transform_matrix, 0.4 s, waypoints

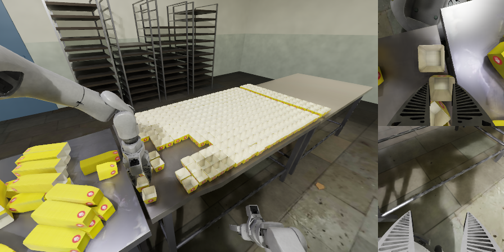R 421 -235 -224, 48 0 -88, -2 -100 -1, 119. L 495 250 46, 0 0 -100, -34 94 0, 53. Base. Camera 42 27 631, 84 1 -54, 0 -100 -2
right matrix: 0.880 -0.016 0.475 0.421 -0.019 -1.000 0.000 -0.235 0.475 -0.009 -0.880 -0.224; gripper: 0.119
left matrix: -0.941 -0.339 0.002 0.495 -0.339 0.941 0.001 0.250 -0.002 0.000 -1.000 0.046; gripper: 0.053
base: 0.000 0.000 0.000

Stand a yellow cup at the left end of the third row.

left matrix: -0.943 -0.334 0.004 0.496 -0.334 0.943 0.003 0.249 -0.005 0.002 -1.000 0.063; gripper: 0.051
